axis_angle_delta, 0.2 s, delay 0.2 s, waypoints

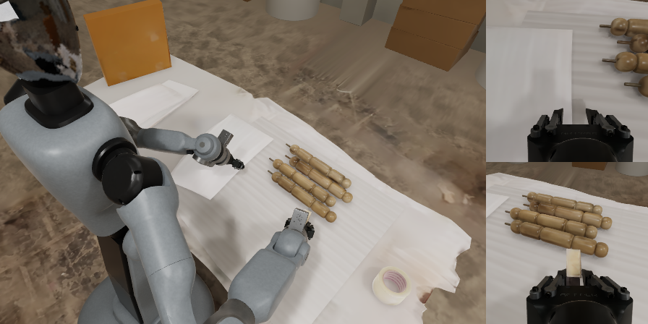R 405 -429 116, 72 19 -67, 26 -97 0, 26. L 505 -51 45, 58 1 -81, 2 -100 0, 39. Camera -172 -649 1077, 50 43 -75, 65 -76 -1

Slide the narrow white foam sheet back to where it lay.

right position: -2.5 -12.9 -0.1; rotation: -0.01 0.02 -1.00 14.8; gripper: 0.0
left position: 0.2 0.3 -0.1; rotation: 0.78 -0.12 0.62 0.4; gripper: 4.0
